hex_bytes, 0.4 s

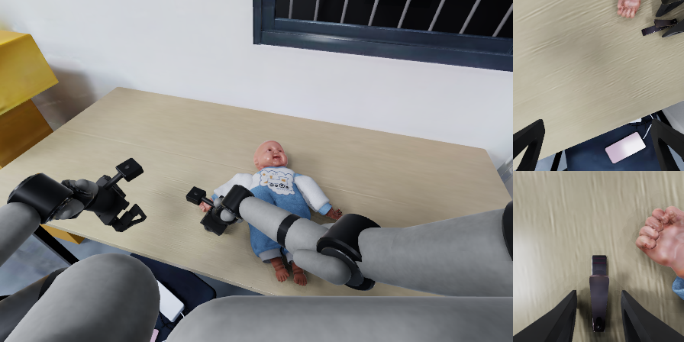R -138 676 433, -45 87 21, 42 0 91, 37. L -317 526 386, 23 87 43, 75 12 -65, 89. Base. Camera 691, 0 71 70, 100 0 0

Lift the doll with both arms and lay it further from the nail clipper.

81D7FE7F87FC80E7F28D9800800800800800800023800800800
